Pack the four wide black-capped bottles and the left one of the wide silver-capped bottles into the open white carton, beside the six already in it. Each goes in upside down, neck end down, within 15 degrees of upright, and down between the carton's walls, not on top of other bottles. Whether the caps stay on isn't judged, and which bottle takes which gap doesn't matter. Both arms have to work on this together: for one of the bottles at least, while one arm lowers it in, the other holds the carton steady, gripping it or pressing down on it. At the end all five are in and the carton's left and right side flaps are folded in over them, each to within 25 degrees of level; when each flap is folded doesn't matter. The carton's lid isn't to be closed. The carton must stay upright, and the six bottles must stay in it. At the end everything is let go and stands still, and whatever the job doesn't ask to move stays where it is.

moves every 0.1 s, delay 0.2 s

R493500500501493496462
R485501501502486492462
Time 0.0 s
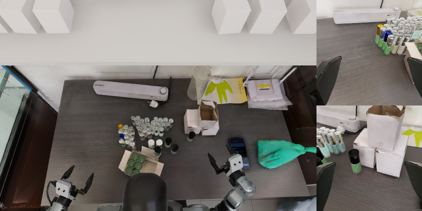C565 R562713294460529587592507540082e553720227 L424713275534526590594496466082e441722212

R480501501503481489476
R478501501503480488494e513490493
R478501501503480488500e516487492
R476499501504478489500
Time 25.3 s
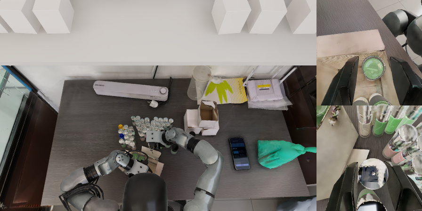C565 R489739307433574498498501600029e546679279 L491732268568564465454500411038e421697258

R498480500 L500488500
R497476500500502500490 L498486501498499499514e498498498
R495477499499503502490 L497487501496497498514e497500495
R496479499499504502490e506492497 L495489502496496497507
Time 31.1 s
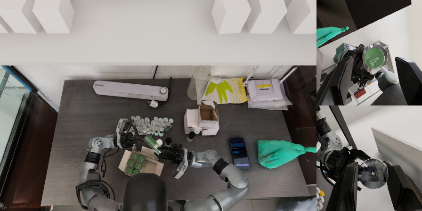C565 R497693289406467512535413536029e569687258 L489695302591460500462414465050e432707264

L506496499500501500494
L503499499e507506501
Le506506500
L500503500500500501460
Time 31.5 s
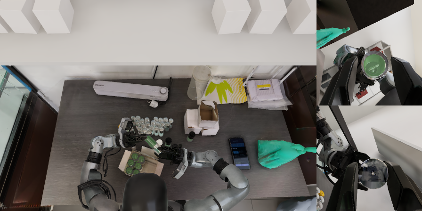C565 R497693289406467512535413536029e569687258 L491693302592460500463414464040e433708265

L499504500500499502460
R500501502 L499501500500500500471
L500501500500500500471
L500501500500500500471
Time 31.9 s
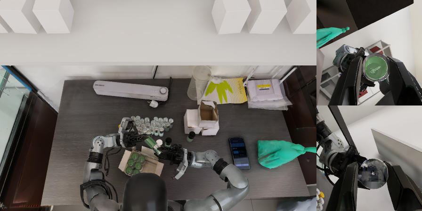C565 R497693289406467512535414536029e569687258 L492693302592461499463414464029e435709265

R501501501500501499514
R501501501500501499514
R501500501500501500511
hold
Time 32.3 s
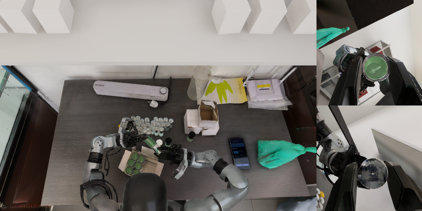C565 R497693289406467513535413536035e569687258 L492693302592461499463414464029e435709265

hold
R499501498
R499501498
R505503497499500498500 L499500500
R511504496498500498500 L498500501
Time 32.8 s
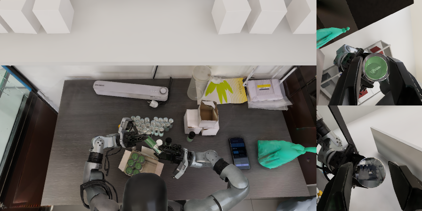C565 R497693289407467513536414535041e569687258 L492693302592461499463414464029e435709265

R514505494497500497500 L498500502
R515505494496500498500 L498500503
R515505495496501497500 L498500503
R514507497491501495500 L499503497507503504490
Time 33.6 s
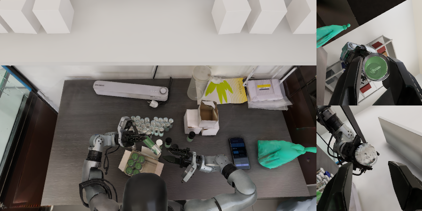C565 R506697288404480520528416546041e572681253 L490694302593464493465417458029e434707267

R509510508481504490500 L501509488521508510490
R509511508481504490500 L501508488521508510490
R509512508481505490500 L500508488521508510490
R509513509481505490500 L499508488521507509490
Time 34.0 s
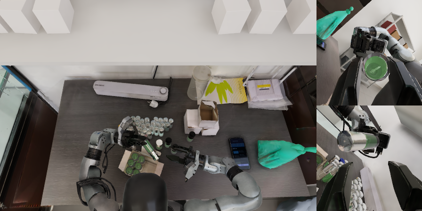C565 R509700290404497527519424562041e573675250 L490696298595478477469425441029e433703268

R508513509481505490500 L499507489521507509490
R508514510481505490500 L500507489521508509490
R508514510482506490500 L500506489521508509490
R508514509482506490500 L500507489521507509490
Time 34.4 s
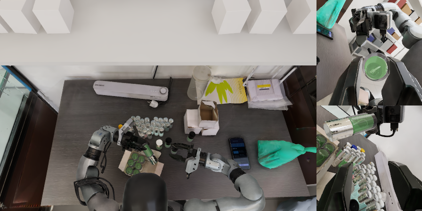C565 R512704292406516530513436576041e573672248 L490699294594495465470438428029e432700269

R508515509482505489500 L499507489521507509490
R507515509481505489500 L499506489522508509490
R507515509481505489500 L499506490522508509490
R507515508482506489500 L499507490521507509490e491484498
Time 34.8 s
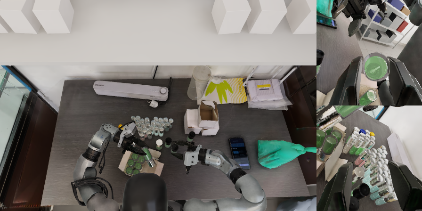C565 R514708295411535529510452587041e573669247 L490701289590514458469453417029e430697268

R507514509483505489500 L499507490521507509490e491483497
R505514508482505489500 L500506490520507509490
R505513508483505489500 L501506489519508508490
R505509507489504492500 L500505495514504506490
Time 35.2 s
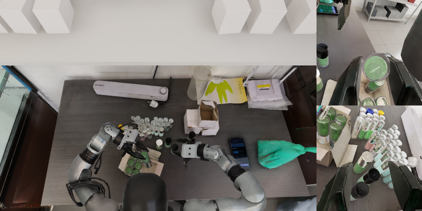C565 R516713298418552524510470595041e572668249 L489703286583535456465471411029e427693268

R505508506490504493500 L499505496514504505490
R504508507490503493500 L499505497514504505490
R503507507490503493500e497507510 L499504497514504505490
R504507507491504494500e497507510 L499504498514503505490e495487497
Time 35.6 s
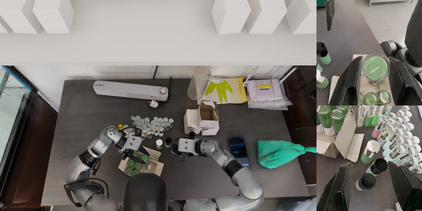C565 R517717299425564518511485598041e571668252 L489705282576548457459484410029e426690267

R504504508492504494500 L499504499513503505490e495486497
R503503508493503494500 L500505497511503504490
R502504507493502495500 L501505496509503503490
R502504506497502497500 L500504499507501502490
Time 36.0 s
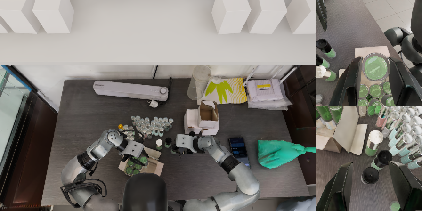C565 R517721300431571512514497599041e570670256 L489706281570560461455495411029e424687266

R502503506 L500503501504500501490
R502503505 L500503501
R502504505 L499503501
R501504505 L499504501
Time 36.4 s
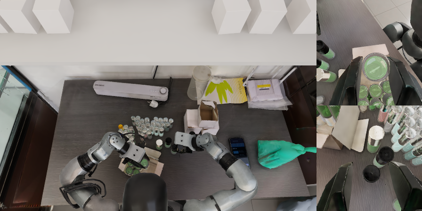C565 R518722301434574509515502599041e569671258 L489707278568563462452498412029e424686266

R501503505 L500503502
R501503505 L500503502e497494497
R501504504 L499504502e497494497
R501505504 L500504501
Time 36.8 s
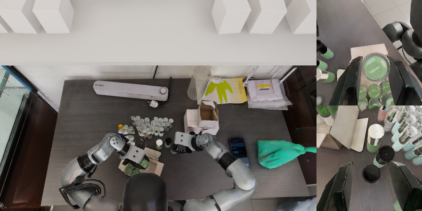C565 R518724301433574509515502599041e568672259 L489709278568563463453499412029e423687265

R501504504 L501504501
R501504505 L500504502
R501504504 L500504502
R501503504 L500502502
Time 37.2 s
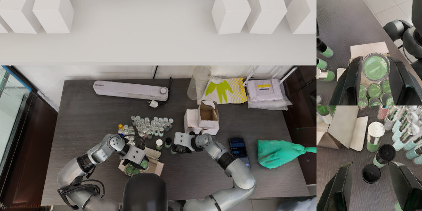C565 R517725301433574509515502599041e568672259 L489710278567564463453499412029e423685264

R501501504 L500501503
R501499504 L500501503
R501499504 L500501504
R501499503 L500501504
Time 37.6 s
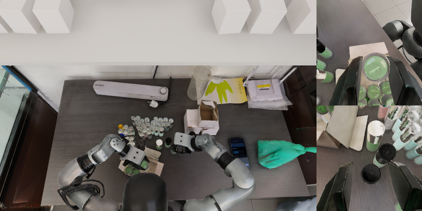C565 R517726301433574509516502599041e568673260 L489711277568563462452499412029e423686264

R501499503 L500500503
R500499503
R500499503
R500499502
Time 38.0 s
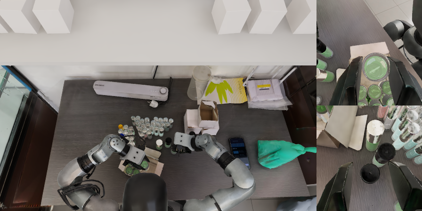C565 R518727301434574509516502599041e568673260 L489711278568564463453499412029e423686264

hold
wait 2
R499505500 L500505499
R499510499 L501510499
R500514498 L500515498
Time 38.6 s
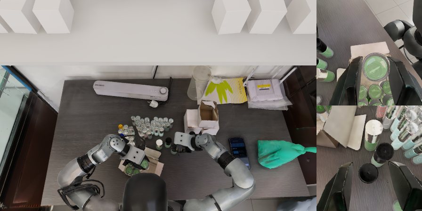C565 R518727302434574510516501599041e568673260 L489711278568564464453499412029e423686264

R501514498 L500516499
R501514498 L500516499
R502513499 L500515498
R502514499 L499515496
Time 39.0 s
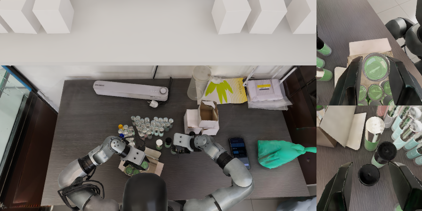C565 R517730302433574510515500599041e568675261 L489716278568564464454499411029e422688263

R502513499 L498515495
R502514498 L497515494
R502514498 L497515494
R501513498 L497513494
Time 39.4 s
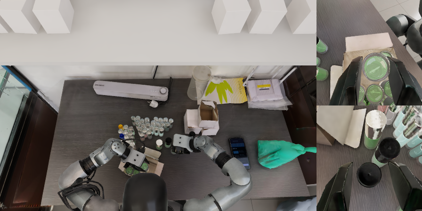C565 R517734302433574510515500599041e567677261 L488721277569563464454499411029e422690262

R501511498 L497513494
R502510498 L497514493
R502509498 L497514493
R502507498 L498514495
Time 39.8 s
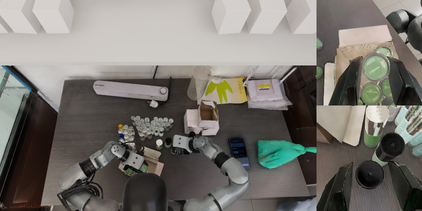C565 R517737302433574510515500599041e567679262 L487726275568564464454499411029e421692260

R501505497 L499514496
R501504497 L499511497
R501504497 L500507497
R501504496 L501503498
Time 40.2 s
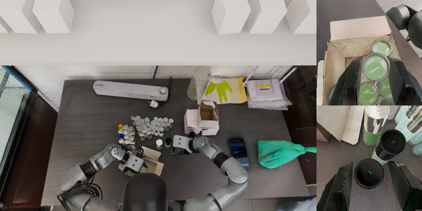C565 R517738303433574511516499599041e567680262 L486731274568564465454500411029e420694259

R501504496 L501501498
R501503497498500499460 L501500498500501500514
R500501499499500499460 L500500498500501500509
R500501499499500500471 L500500498500501500507
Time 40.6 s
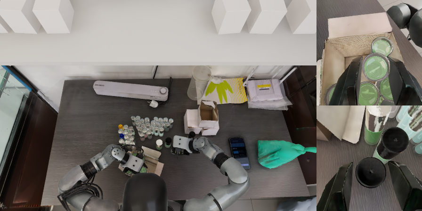C565 R517739302434574510516500599035e567680262 L486732274568564465454500411030e421695259

R500501499499500500471 L501500497
R500501499500500500471 L500500498
R500501500
R501491499 L500495500
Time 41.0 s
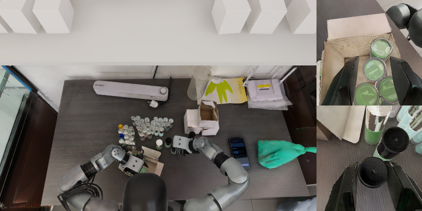C565 R517739302434574510516500599030e567680262 L486732274568564464453500412038e421695259

R502481498 L500489500
R501476499 L500486501498498499514
R498476501 L500487502496497497514
R497477502 L500489503495496497507
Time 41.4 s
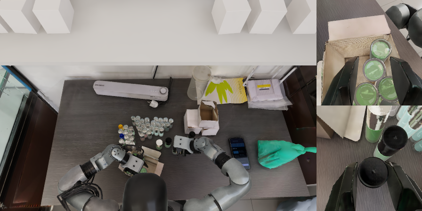C565 R519737301435575510516501599030e567678261 L486731274568565465454500411041e420694259

R498478502 L500489504496496497500
R498478502 L500489505496495497500
R498478502 L500489505496495496500
R498478503 L500489505495495496500
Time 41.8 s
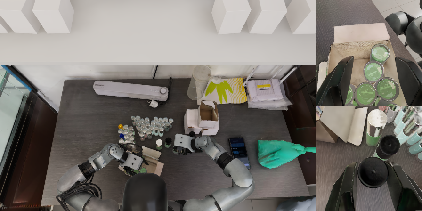C565 R519730301435575509516501599030e568674260 L486727274571561464457497410051e420693258

R498484503 L500492503497497498500
R498470503 L499485506493494496500
R498454502 L499477510489491493500
R494458500508499506490 L499476513485488490500e499503497
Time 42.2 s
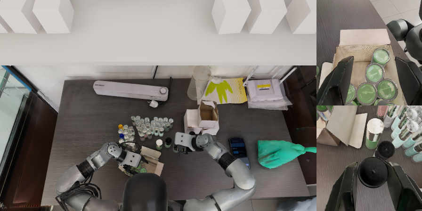C565 R519725301435575509515501599030e569672258 L486724276575557465461494408051e419692258

R490474496514497510490e508500482 L499481514484488489500
R486483495519495513490e509504481 L499485514484488489500
R484479498523493514490 L499485514484488490500
R483476500525493514490 L498485513483489490500
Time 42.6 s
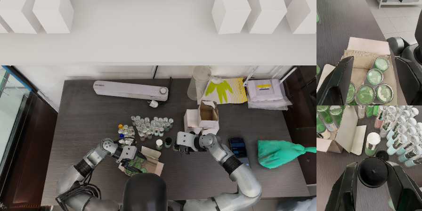C565 R518716300430570514515496599030e570669254 L486718279584543467472482406051e419693257

R485480498524494514490 L498486513483489489500
R485481497524494514490 L499486514483490489500
R486482495523494513490 L499486514483490489500
R487482494522494513490 L498485514482491489500
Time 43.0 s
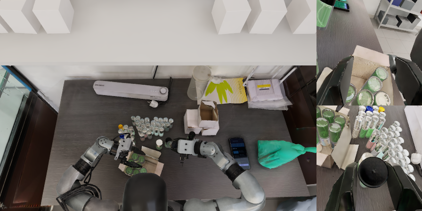C565 R513711299419553525512472595030e572670249 L485715284592527471481466408051e420694257

R488483494522494513490 L497485513482491489500
R489483494522494514490 L497486513481492489500
R489484494522495514490 L498486513482493488500
R489484493521495513490 L498486514481493488500
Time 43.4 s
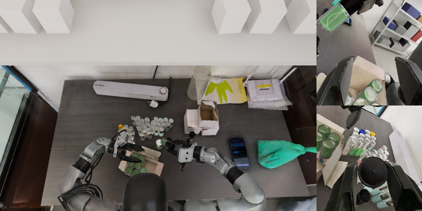C565 R509706297411533530511451586030e573672248 L484711288597510478486449415051e420696258

R490485493521495513490 L497485514481494488500
R490484493521495513490 L497485513481495488500
R490484493522495513490 L497485513482496488500
R491484493522495513490 L497485513482497488500
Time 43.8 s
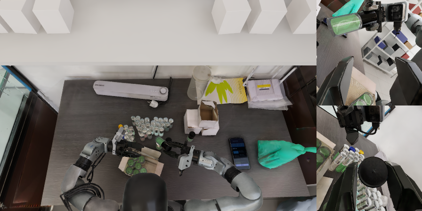C565 R505703295406511531516434573030e573677250 L484707292599493485484432428051e422698259

R491484493521495513490 L497485514481497488500
R492484493521495513490e496526504 L496486514481498488500e509510506
R492485492521495513490e494528504 L496486513481499487500e510512506
R492483493522496513490 L495485514482499487500
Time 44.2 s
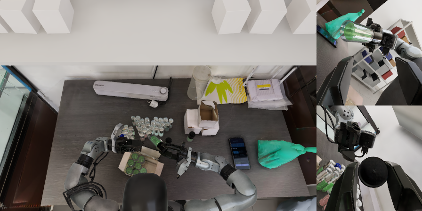C565 R501699292404490525523421557030e572684253 L483704297597478492477421444051e424700261

R492482494523496513490 L494486514482500488500
R496488496514497509490 L496488509488500491500
R500494498507499504490 L497492504495500495500
R502496499 L499496501
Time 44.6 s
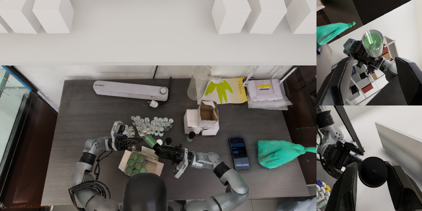C565 R497695290406470515533414538030e569693254 L482700301593464498466414462051e427702263

R501495499 L499497501
R501495500 L499497501
R501495500 L500497500
R501495500 L500497500
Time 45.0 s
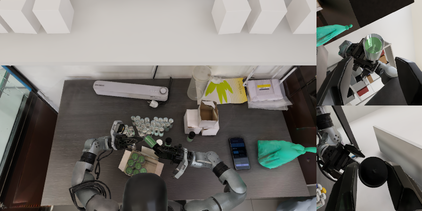C565 R497695290406469513534413535030e568694255 L482700301592462500464414464051e428703263

R501496499 L500498500
R501497499
hold
hold
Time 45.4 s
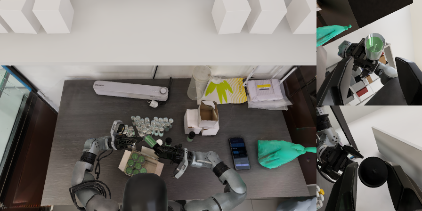C565 R497694290406468513535413535030e568694255 L482699301592461500463414464051e428703264

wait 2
L505497501
L509494501
L512493501
L513491501
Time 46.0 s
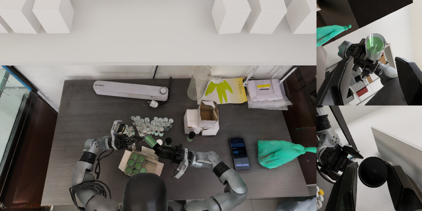C565 R498694290406467513535413535030e569694255 L483699302592461499463414464051e428703264

L513491502e510511502
L513491502e512513502
L511493502500499501494
L510494502500499502494
